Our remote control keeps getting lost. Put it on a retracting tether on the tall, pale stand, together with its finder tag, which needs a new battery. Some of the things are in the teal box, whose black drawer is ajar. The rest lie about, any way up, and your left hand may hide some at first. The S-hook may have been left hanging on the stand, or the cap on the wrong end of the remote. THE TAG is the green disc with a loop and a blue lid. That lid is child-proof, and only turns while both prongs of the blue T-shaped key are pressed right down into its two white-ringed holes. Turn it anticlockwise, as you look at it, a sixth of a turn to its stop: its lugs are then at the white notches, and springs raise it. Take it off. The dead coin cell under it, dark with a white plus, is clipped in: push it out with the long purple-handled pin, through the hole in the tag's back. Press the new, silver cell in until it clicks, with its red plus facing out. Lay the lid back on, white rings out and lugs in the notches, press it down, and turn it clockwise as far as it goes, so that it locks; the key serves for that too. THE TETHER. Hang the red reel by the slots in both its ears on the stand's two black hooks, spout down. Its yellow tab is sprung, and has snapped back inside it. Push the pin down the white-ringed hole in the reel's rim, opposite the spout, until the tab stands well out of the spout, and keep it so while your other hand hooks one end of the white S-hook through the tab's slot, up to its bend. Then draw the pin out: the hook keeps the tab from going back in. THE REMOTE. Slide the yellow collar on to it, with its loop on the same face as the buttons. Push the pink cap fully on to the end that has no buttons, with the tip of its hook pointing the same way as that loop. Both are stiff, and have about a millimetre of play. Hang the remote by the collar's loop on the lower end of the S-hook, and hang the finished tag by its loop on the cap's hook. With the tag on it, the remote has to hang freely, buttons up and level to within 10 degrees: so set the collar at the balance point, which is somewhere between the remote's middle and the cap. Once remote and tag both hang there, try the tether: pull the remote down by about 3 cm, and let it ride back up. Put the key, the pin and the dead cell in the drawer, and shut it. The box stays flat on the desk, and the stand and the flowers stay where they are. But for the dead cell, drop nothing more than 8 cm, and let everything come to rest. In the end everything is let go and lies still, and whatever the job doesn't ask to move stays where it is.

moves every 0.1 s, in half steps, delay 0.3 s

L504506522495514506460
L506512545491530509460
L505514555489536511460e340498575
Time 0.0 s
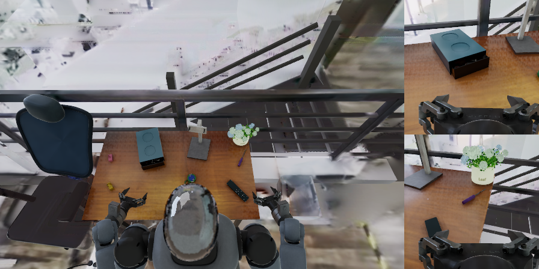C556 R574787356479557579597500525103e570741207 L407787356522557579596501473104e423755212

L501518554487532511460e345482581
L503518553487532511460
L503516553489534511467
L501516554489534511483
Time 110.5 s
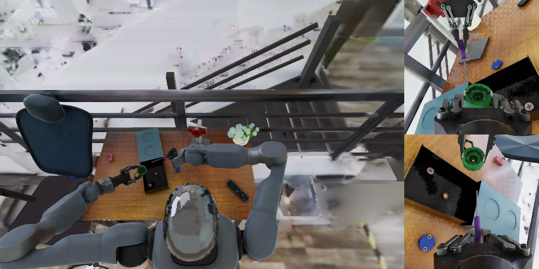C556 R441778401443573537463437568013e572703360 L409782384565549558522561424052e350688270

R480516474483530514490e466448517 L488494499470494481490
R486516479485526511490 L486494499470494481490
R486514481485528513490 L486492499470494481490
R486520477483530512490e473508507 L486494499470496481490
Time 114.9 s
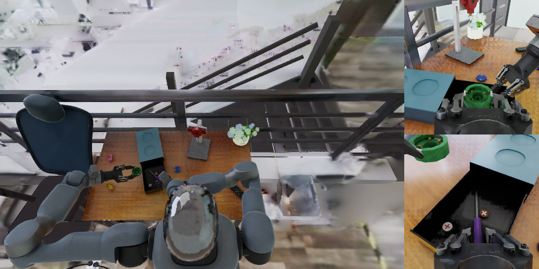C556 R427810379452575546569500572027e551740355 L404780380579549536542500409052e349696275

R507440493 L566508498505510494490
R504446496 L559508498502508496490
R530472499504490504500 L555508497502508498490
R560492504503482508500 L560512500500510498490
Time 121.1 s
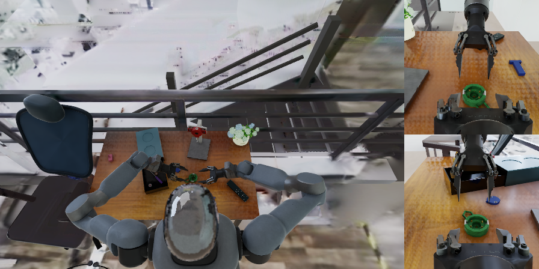C556 R487807381414550507508500600066e610718329 L471801382581558493492498400065e365737311

L457478490502500522500e487480487
L441484486501498530500
L456482494502500520500
L459488492502500520500
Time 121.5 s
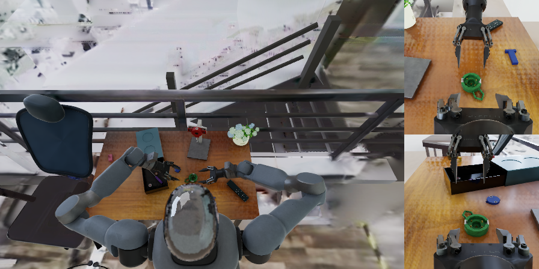C556 R487807382414550507508500600066e610718329 L461796380570571494493498400065e360730308

L439496486501498530500
L457490492502500520500
L459494490502500520500
L439504486501498528500
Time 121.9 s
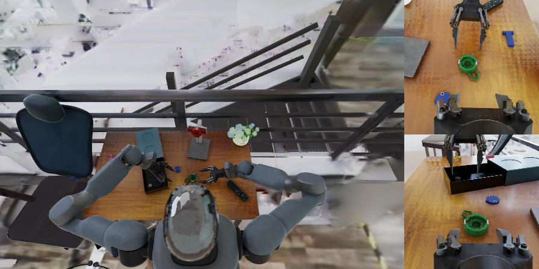C556 R487807382414550507508500600066e610718328 L452795378558581495495497400065e358725306

L459498492502498520500
L459504490500500520500
L439510486501498528500
L455504492502498520500e494472499
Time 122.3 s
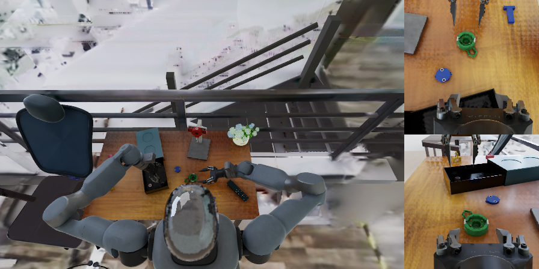C556 R487807382414550507508500600066e610718328 L440794376541591497497498400065e356720305

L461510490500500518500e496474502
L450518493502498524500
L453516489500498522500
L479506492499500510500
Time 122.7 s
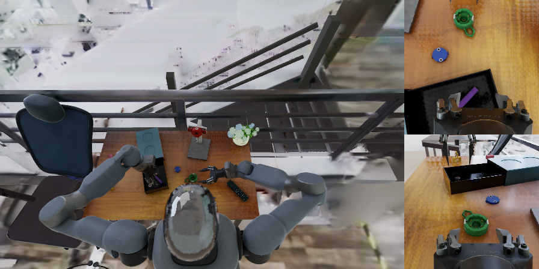C556 R487807382414550507508500600066e610718328 L429796374525597498498499400065e355716304

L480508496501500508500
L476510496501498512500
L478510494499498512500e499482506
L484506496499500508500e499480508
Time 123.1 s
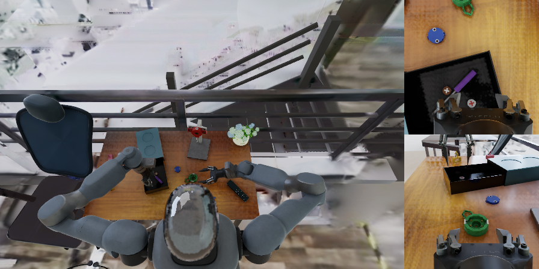C556 R487807382414550507508500600066e610718328 L422798373514599499499499400065e355714304

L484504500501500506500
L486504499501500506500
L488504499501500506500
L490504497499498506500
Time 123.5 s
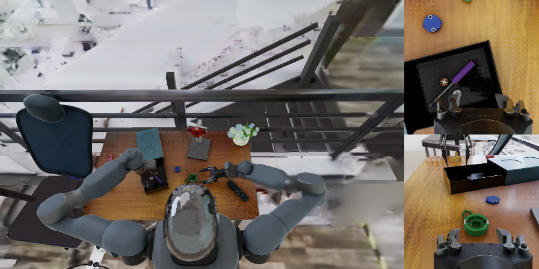C556 R487807382414550507508500600066e610718328 L418801372506600499499499400065e355712305

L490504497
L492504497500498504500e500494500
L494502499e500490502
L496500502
